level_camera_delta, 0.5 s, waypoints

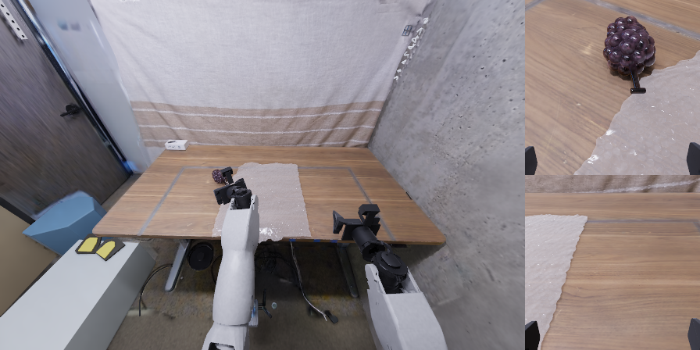R 304 488 367, -1 22 98, 100 1 1, 89. L -159 532 541, -47 46 75, 85 0 53, 89. Base. Camera 639, 0 64 77, 100 0 0

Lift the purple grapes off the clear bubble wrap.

R500500500500500500500 L500500500500500500500 B524504500
